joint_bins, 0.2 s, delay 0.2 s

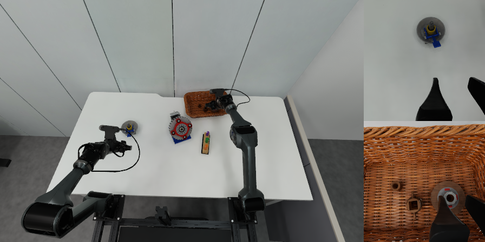R joints 7 145 -119 -8 38 4, 600 -236 50, 49 6 -87, 12 -99 0, 35. L joints -6 64 -30 0 28 -2, 259 286 174, 50 -4 -87, -9 -100 0, 50. Camera -117 -13 1014, 52 -1 -85, 2 -100 2

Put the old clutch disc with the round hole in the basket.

127 96 168 127 119 130 93 128 128 128 128 128 128 127
